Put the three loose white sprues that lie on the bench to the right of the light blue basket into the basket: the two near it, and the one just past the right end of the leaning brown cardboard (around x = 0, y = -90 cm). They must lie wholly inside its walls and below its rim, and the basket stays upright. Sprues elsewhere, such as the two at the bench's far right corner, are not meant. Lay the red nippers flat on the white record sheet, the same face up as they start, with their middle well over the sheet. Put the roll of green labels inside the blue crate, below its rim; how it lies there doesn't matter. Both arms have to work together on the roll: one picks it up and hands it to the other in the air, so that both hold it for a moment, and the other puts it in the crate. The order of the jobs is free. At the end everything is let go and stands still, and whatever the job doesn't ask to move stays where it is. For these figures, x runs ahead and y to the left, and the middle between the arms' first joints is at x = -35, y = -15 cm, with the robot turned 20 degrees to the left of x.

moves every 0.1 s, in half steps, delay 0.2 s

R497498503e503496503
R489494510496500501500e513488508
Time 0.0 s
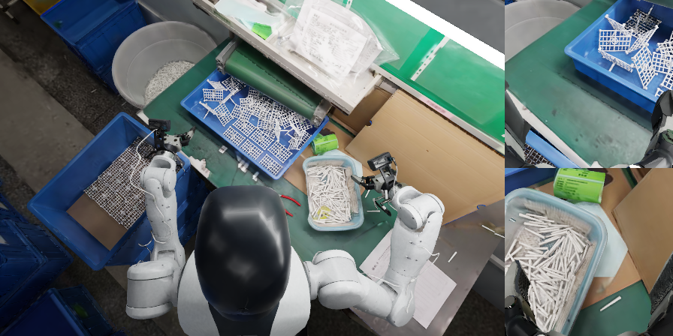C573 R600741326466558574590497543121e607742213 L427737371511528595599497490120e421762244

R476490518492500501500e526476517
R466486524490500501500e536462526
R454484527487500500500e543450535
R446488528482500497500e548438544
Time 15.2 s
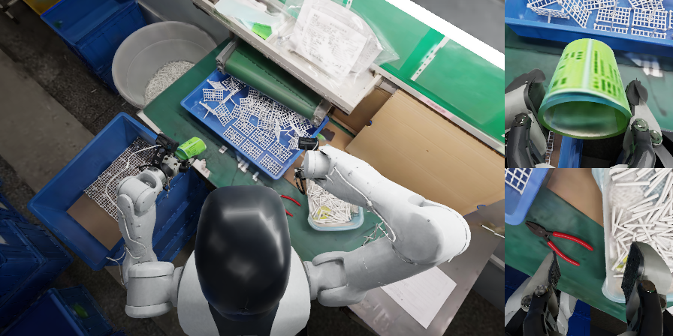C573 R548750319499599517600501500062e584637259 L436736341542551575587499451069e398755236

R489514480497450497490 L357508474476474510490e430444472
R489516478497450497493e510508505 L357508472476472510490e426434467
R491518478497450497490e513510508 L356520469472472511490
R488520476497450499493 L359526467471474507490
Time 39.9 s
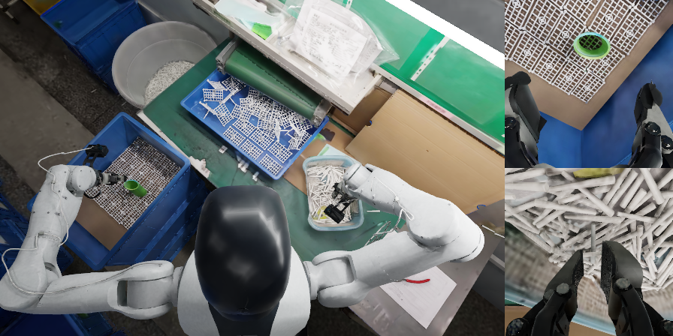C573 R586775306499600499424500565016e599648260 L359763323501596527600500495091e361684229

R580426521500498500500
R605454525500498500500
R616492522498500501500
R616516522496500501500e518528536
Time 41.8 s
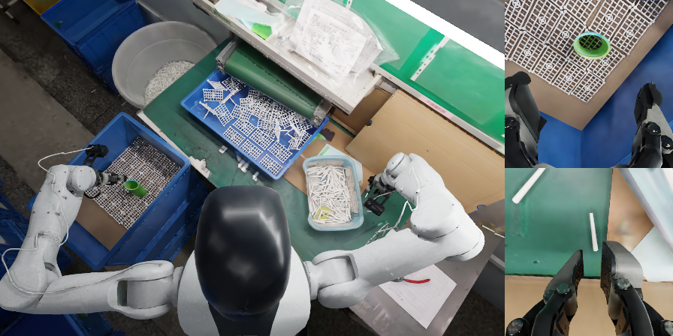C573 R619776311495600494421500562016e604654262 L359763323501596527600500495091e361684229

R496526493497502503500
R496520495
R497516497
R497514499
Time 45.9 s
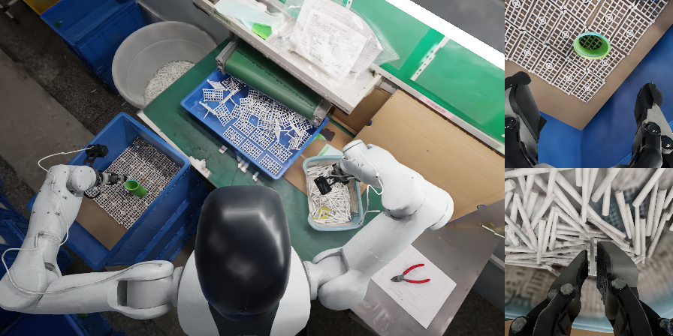C573 R584778325495600498456500590011e589652276 L359763323501596527600500495091e361684229

R527416481502510499500
R543404469502516499500
R568426451502524499500
R587454436502528499500e500464429
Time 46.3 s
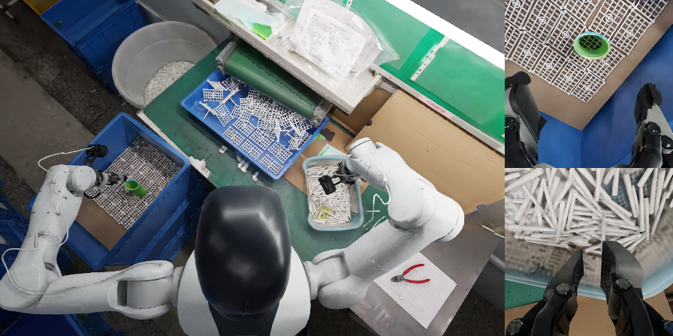C573 R587767321495600497460501592016e590646268 L359763323501596527600500495091e361684229

R595482421500528500500e503476442
R599494422499528498500
R595510421500530500500
R591520425501528502500
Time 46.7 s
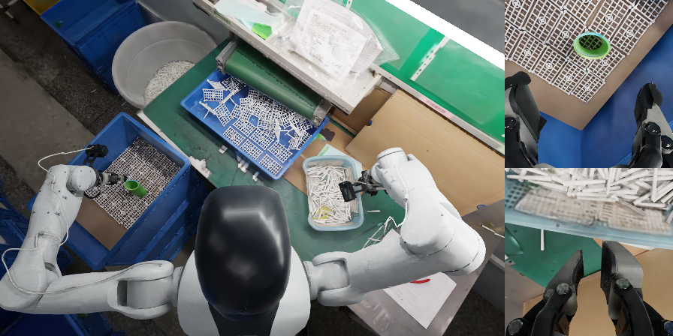C573 R605759308495600499477500597016e591640255 L359763323501596527600500495091e361684229

R570542438501522502500
R553558456500518500500
R531556471500512500500
R517546482498508501500
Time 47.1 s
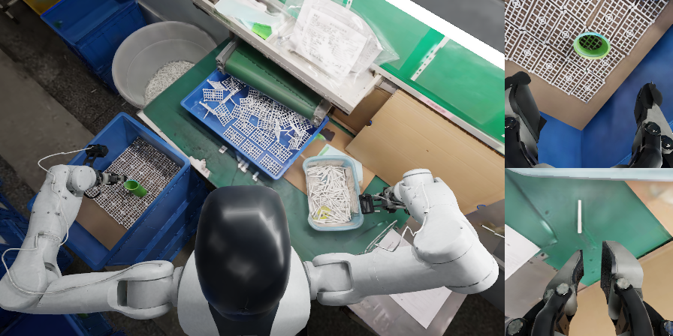C573 R621765295495600500494500600016e597642249 L359763323501596527600500495091e361684229

R508526491
R503510497
hold
hold
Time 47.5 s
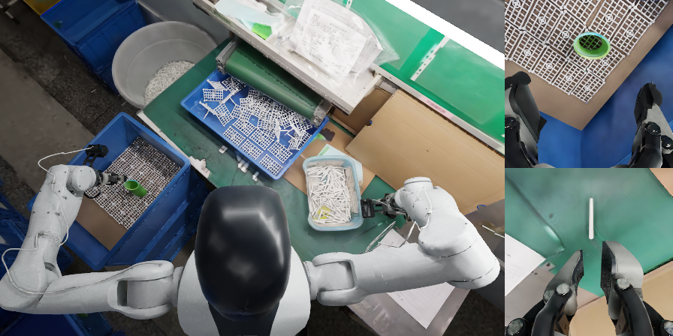C573 R624772292494600500498500600016e602646250 L359763323501596527600500495091e361684229

hold
R494518500501502504500
R487534498501504508500
R486528496500502506500
R494522500
R496524501501500502500
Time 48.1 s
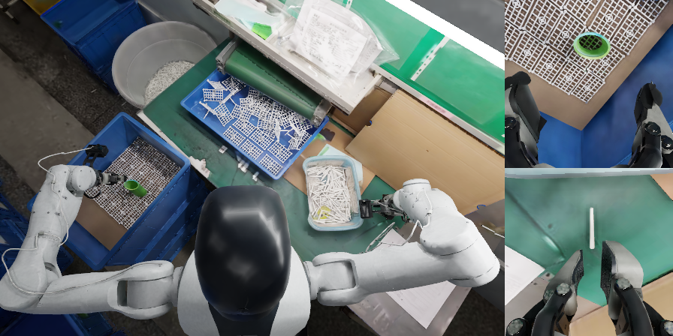C573 R623776292492600500500500600016e604648251 L359763323501596527600500495091e361684229

R496524499
R498520501
R496516501
R496512501
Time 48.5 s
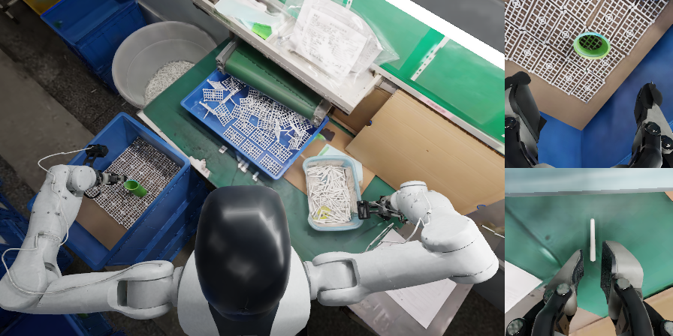C573 R622781291491600500500500600016e606651252 L359763323501596527600500495091e361684229

R498510501
R498510501499500503500
R498512501
R498510501
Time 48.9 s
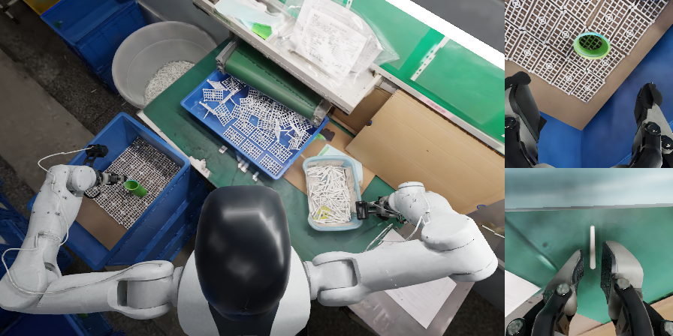C573 R622783292490600500500500600016e607653253 L359763323501596527600500495091e361684229

R498506501500500500489
R500502500500500500489
R500500500500500500495
hold
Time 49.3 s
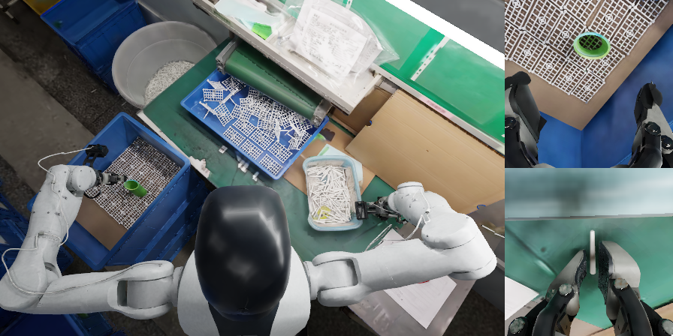C573 R622785292490599500500500600007e608654254 L359763323501596527600500495091e361684229

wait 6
R495476504
R491450505
R489416510
R485394511
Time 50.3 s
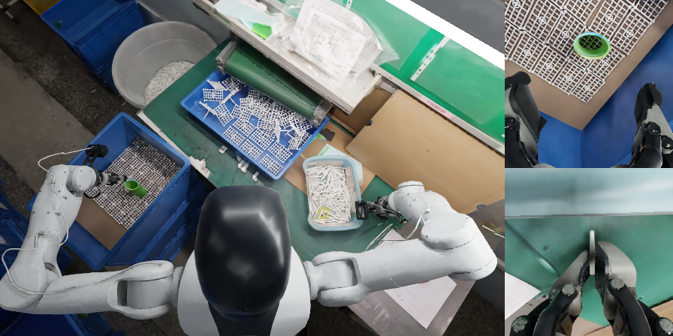C573 R621782292489599499500501600004e606652253 L359763323501596527600500495091e361684229

R466398524503500497500
R448412534
R419442547501498496500
R403464556e432468530
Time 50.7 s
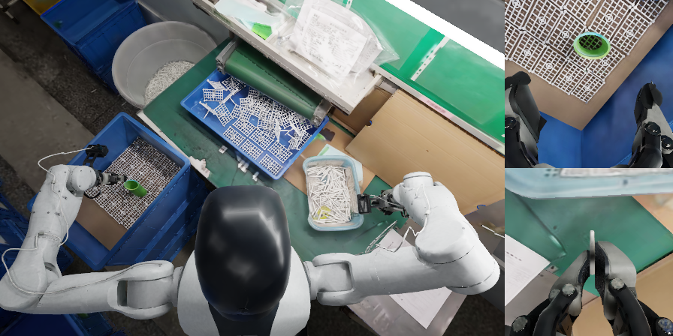C573 R615763295490599499501501600004e596641249 L359763323501596527600500495091e361684229

R392492556499496496500e433478553
R396510554
R400540549499498496500
R407560544
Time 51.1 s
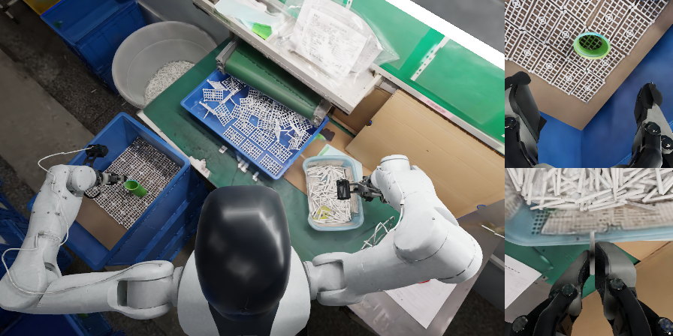C573 R596757306492600501501499600004e584636255 L359763323501596527600500495091e361684229

R438578522
R466588513497496497500
R484574503
R485554500
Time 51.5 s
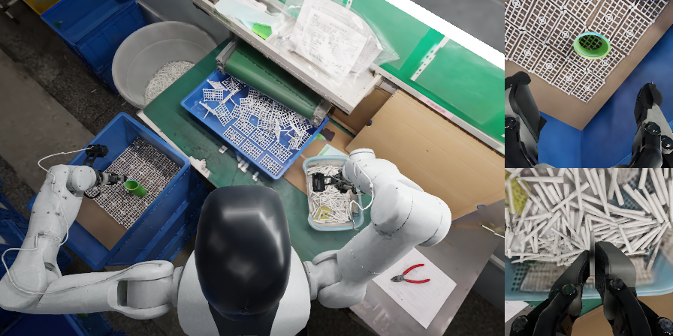C573 R581769315494600501501499600004e577639269 L359763323501596527600500495091e361684229

R494528500
R497510499e511508503
Re511502496
hold
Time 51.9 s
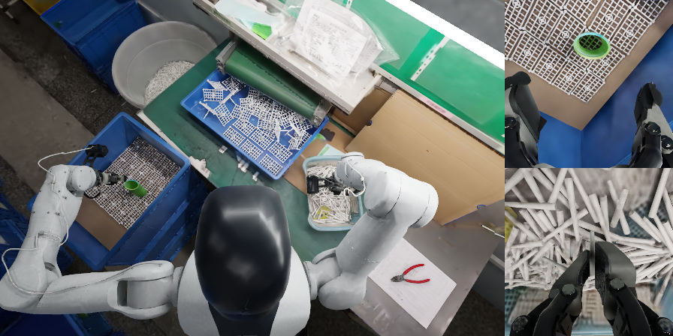C573 R579778315495600500500500600004e577645277 L359763323501596527600500495091e361684229

hold
hold
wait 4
R500500500500500500513
R500500500500500500513
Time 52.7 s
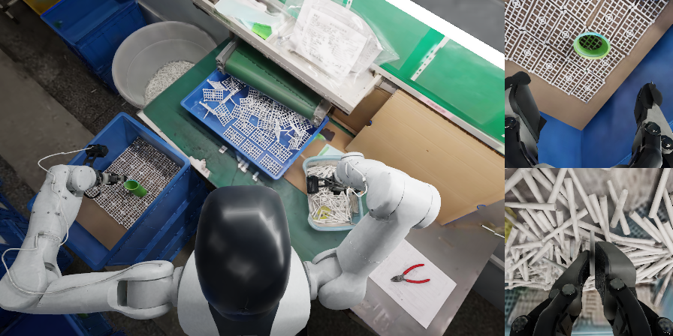C573 R578778315495600500500500600004e578645277 L359763323501596527600500495091e361684229

R500470500500500500513
R500440500500500500506
R501418504502500499509
R501410504502500499507
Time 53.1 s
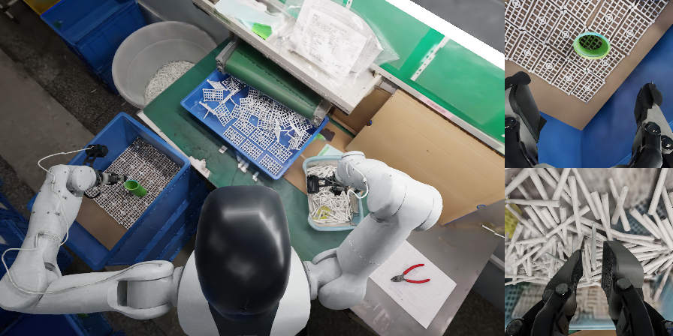C573 R578775315494600499500501600019e577643274 L359763323501596527600500495091e361684229

R501424504502500499507
R501442504
R503472501
R501492502
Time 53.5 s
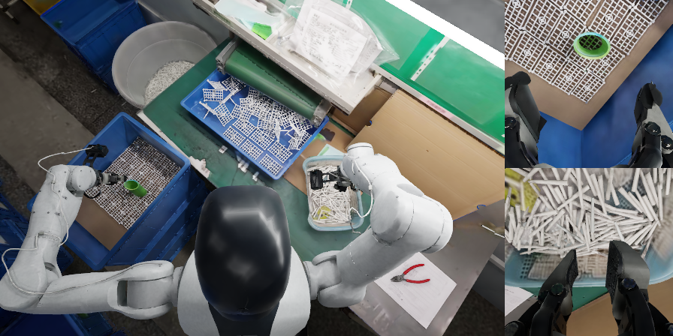C573 R578759315495600499500501600028e575636264 L359763323501596527600500495091e361684229

R500500500
hold
hold
hold
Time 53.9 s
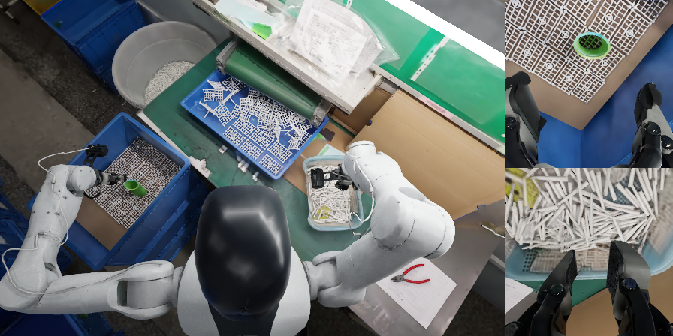C573 R578757315495600500500500600029e574635262 L359763323501596527600500495091e361684229

hold
hold
hold
hold
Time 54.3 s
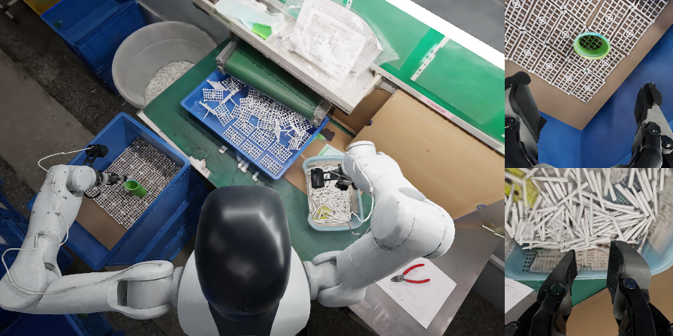C573 R578757315495600500500500600029e574635262 L359763323501596527600500495091e361684229

hold
hold
hold
hold
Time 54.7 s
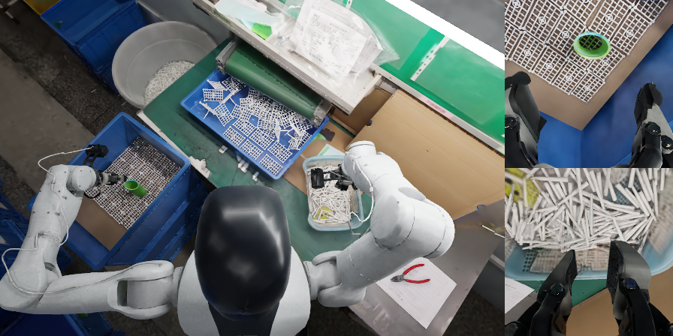C573 R578757315495600500500500600029e574635262 L359763323501596527600500495091e361684229

done
